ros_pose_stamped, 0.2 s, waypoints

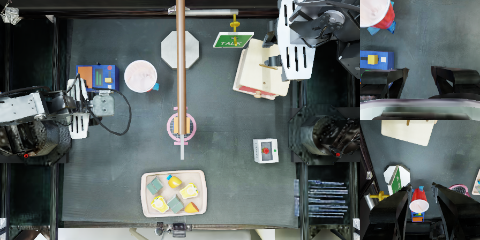R 183 -194 341, 2 4 -100, -100 -2 -2, 27. L 75 236 152, 2 -26 -97, -100 -7 0, 32. Camera 19 -3 861, 4 0 -100, 0 -100 0
right_pose: {position: {x: 0.1826, y: -0.1941, z: 0.3407}, orientation: {x: -0.716, y: 0.698, z: 0.007, w: 0.022}}
right_gripper: {position: 0.0268}
left_pose: {position: {x: 0.0746, y: 0.2357, z: 0.1522}, orientation: {x: 0.724, y: -0.677, z: 0.097, w: 0.089}}
left_gripper: {position: 0.0316}

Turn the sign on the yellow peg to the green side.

right_pose: {position: {x: 0.1791, y: -0.2010, z: 0.3383}, orientation: {x: -0.715, y: 0.699, z: 0.006, w: 0.018}}
right_gripper: {position: 0.0277}
left_pose: {position: {x: 0.0747, y: 0.2356, z: 0.1521}, orientation: {x: 0.724, y: -0.677, z: 0.098, w: 0.089}}
left_gripper: {position: 0.0311}
